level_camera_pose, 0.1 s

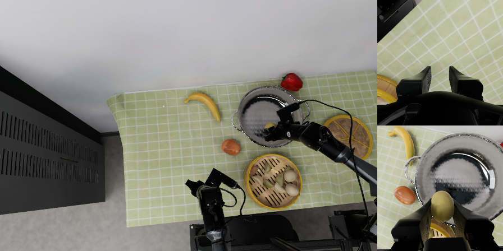R 326 928 235, -24 92 31, 90 10 42, 34. L 57 928 1, -1 100 9, -85 -6 52, 29. Camera 1058, 0 97 26, 100 0 0
R582732309476592531590510542034 L514732250499600509415494552029

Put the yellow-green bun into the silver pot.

R580732321472588539587506549032 L514732250498600509415494552030
